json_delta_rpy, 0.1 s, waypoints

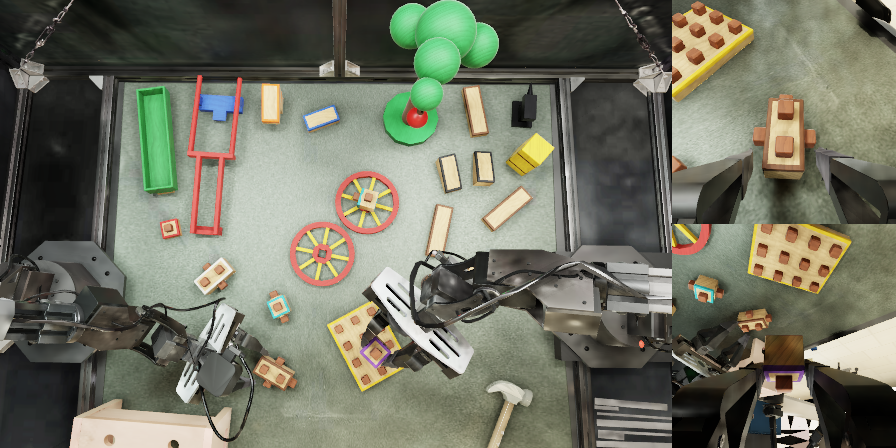R -62 -57 194, -41 44 -79, -69 -72 -5, 31. L -107 132 43, -35 -67 -65, -90 44 3, 42. Camera 14 -3 861, 15 1 -99, 1 -100 0

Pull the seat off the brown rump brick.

{"right": {"position": {"x": -34.9, "y": -5.8, "z": -27.4}, "rotation": {"roll": -3.7, "pitch": -3.8, "yaw": 21.2}, "grip": 0.00}, "left": {"position": {"x": 2.0, "y": -0.5, "z": 47.5}, "rotation": {"roll": -0.8, "pitch": -0.8, "yaw": -0.1}, "grip": 0.77}}
